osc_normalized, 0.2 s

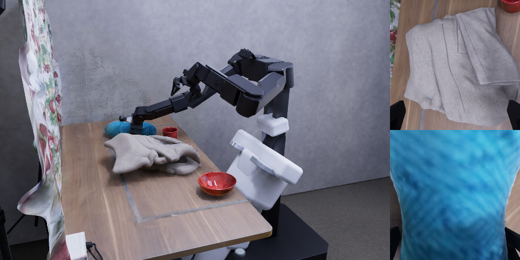R 634 -356 52, 10 -63 -77, -27 -76 59, 99. L 476 75 346, 46 -38 -81, -89 -14 -44, 99. Camera 995 1684 793, -32 -88 -34, -94 35 0

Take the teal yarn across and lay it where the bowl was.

[0.000, -0.008, 0.008, -0.001, -0.002, -0.005, -0.16, 0.000, 0.000, 0.000, 0.000, 0.000, 0.000, -0.99]
